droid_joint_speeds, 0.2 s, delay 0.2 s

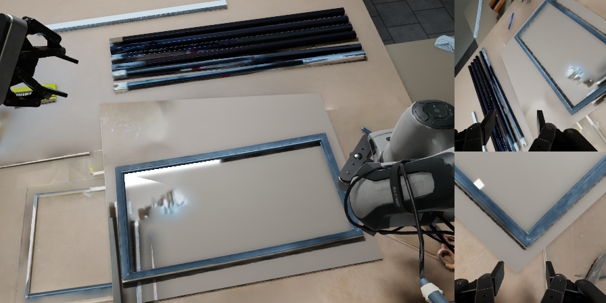R joints 19 -8 -36 -163 -12 156 -51, 349 -339 97, 0 0 -100, 71 -71 0, 56. L joints -83 -40 80 -119 0 126 133, 582 207 392, 21 -64 -74, -65 48 -59, 57. Camera -8 44 986, 54 -11 -83, -19 -98 0

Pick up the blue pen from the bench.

[0.00, 0.00, 0.00, 0.00, 0.00, 0.00, 0.00, 0.37, -0.35, -0.33, 0.37, -0.06, 0.00, -0.04, -0.02, 0.37]
